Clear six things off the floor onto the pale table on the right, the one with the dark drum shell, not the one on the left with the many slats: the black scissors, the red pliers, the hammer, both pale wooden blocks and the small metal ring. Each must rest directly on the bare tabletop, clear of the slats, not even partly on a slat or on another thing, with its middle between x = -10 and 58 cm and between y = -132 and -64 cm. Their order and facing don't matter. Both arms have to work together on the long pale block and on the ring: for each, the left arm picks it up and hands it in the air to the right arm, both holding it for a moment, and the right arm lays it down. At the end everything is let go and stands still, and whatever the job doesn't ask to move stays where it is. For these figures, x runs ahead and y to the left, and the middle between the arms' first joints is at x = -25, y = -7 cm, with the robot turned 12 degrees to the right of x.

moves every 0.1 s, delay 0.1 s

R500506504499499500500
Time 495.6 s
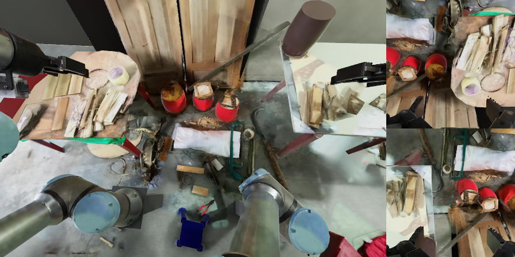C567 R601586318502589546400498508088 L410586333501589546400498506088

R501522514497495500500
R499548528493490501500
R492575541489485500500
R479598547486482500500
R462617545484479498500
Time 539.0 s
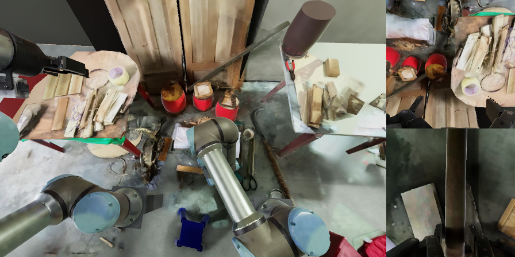C567 R525818303520598507409521465040 L410586333501589546400498506088

hold
R501502500
R501502500
R501502500
hold
hold
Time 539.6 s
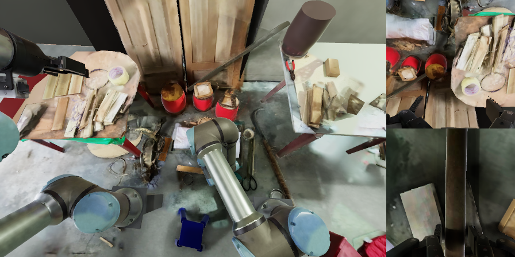C567 R525819303520598507409521465040 L410586333501589546400498506088

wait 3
R500499500500500499460
R500498500500500499460
R499498500500500500460
R499497501500500501471
R498498502501500501471
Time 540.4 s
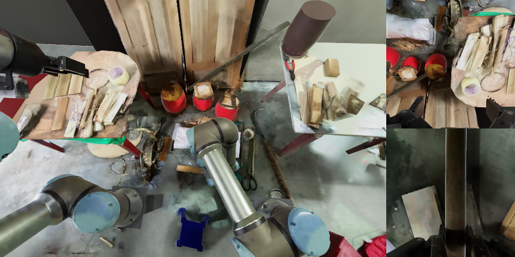C567 R526819302521597507409522465029 L410586333501589546400498506088

R500498501500500500471
R499491502
R499485501
R499468503
R500458503
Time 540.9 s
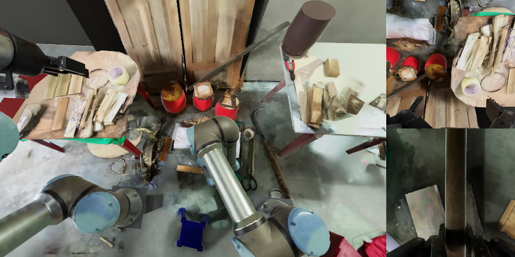C567 R525815302521598507409522465029 L410586333501589546400498506088

R503444508501502500490
R505440512501504500490
R509437519501508500490
R511439521500510500490
R514441526500512500490
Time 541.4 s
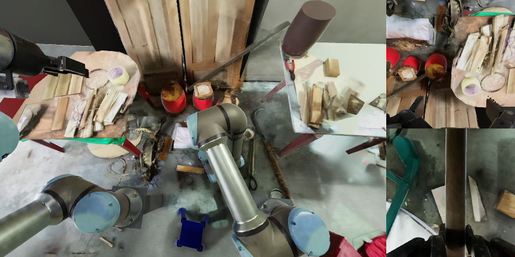C567 R528791307521598506407522471029 L410586333501589546400498506088

R515442528500512500490
R517444531501512501490
R518445532501512501490
R519447534501512500490
R519448535500512500490
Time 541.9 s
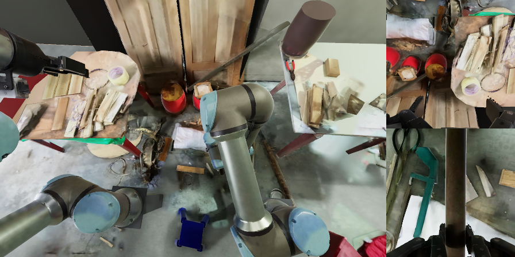C567 R536765320522598502403522489029 L410586333501589546400498506088

R520449537500513500490
R521449537500513500490
R521450539501513500490
R522451539501512500490
R523452540501512500490
